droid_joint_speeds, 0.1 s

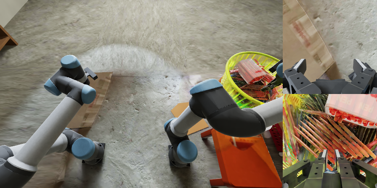R joints -249 -82 76 -85 -86 -106, 339 -767 400, 8 1 -100, 60 -80 4, 14. L joints -203 -117 117 -89 -90 18, 323 309 318, -1 0 -100, -66 -75 1, 85. Camera -121 -40 1077, 51 1 -86, 3 -100 0

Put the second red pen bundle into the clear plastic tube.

[-0.01, 0.00, 0.04, -0.07, -0.18, -0.97, 0.83, 0.00, 0.00, 0.00, 0.00, 0.00, 0.00, 0.00]
